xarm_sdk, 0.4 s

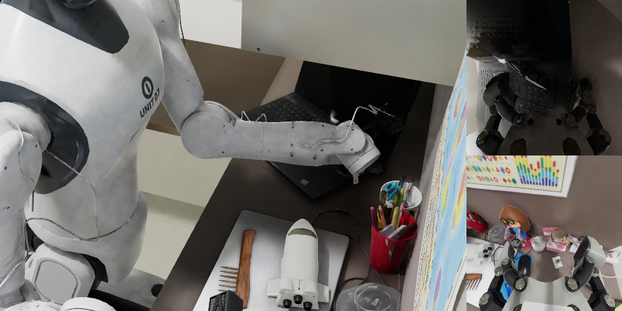R 459 -347 276, 94 25 -25, 25 -97 1, 120. L 467 477 32, 7 78 -63, 79 -43 -44, 120. Camera 536 -710 967, -26 72 -64, 94 34 0
right.set_servo_cartesian([459.0, -346.9, 276.1, 178.8, -75.3, 15.9])
right.set_gripper_position(850)
left.set_servo_cartesian([466.6, 477.1, 32.2, -144.7, -40.0, 37.2])
left.set_gripper_position(849)

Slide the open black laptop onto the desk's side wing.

left.set_servo_cartesian([461.7, 479.9, 31.0, -144.4, -39.5, 36.5])
left.set_gripper_position(850)
